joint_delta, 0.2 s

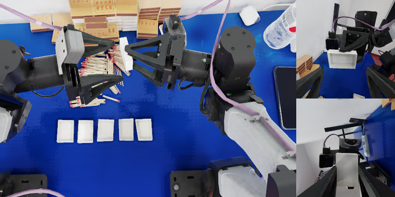R joints 7 70 19 38 -70 88, 236 -41 217, 21 98 -7, -18 -3 -98, 32. L joints -19 80 15 63 60 -13, 227 -4 209, 18 -98 -1, -95 -18 24, 71. Camera -2 0 852, 24 -10 -97, -3 -99 10

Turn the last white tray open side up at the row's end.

R500500500500500500494 L464515523506445493496
